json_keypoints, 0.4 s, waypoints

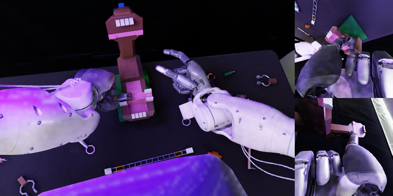R 566 -84 177, 42 91 5, -79 34 52, 94, tips -61 -40 194, -64 -156 199, -27 -77 97, -7 -80 92, 12 -87 82. L 478 70 165, 2 -16 -99, 100 8 1, 14, tips -45 79 187, -43 108 192, -27 81 96, -7 82 90, 12 88 79. Camera 173 13 798, 42 -6 -91, -13 -99 0
{"right": {"points": [515.9, -192.9, 171.6, 610.8, -103.1, 147.4, 521.3, -64.9, 206.8], "thumb": [-61.5, -40.4, 194.0], "index": [-64.5, -155.7, 198.7], "middle": [-27.4, -77.1, 97.1], "ring": [-7.2, -79.7, 92.2], "little": [11.9, -86.8, 81.8]}, "left": {"points": [475.2, 89.2, 283.3, 494.7, 71.3, 165.0, 460.6, 68.6, 164.8], "thumb": [-44.9, 79.3, 186.7], "index": [-42.9, 108.3, 192.3], "middle": [-26.7, 80.8, 96.3], "ring": [-7.1, 82.0, 89.5], "little": [12.1, 88.2, 79.0]}}

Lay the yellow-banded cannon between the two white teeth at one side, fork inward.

{"left": {"points": [475.0, 88.9, 278.2, 487.5, 70.3, 159.9, 467.6, 68.8, 159.7]}}
